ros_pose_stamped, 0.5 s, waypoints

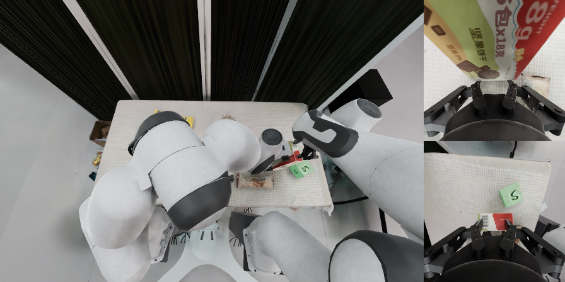R 368 -369 163, -2 7 -100, -99 -15 1, 55. L 339 -271 19, 1 -25 -97, -99 -16 3, 55. Camera 96 4 849, 37 2 -93, 9 -100 1
right_pose: {position: {x: 0.3675, y: -0.3693, z: 0.1625}, orientation: {x: -0.759, y: 0.651, z: 0.029, w: 0.021}}
right_gripper: {position: 0.0550}
left_pose: {position: {x: 0.3395, y: -0.2714, z: 0.0193}, orientation: {x: 0.757, y: -0.641, z: 0.086, w: 0.094}}
left_gripper: {position: 0.0547}

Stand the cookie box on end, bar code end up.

right_pose: {position: {x: 0.3664, y: -0.3751, z: 0.1514}, orientation: {x: -0.761, y: 0.647, z: 0.032, w: 0.026}}
right_gripper: {position: 0.0552}
left_pose: {position: {x: 0.3507, y: -0.2775, z: 0.0142}, orientation: {x: 0.756, y: -0.642, z: 0.096, w: 0.086}}
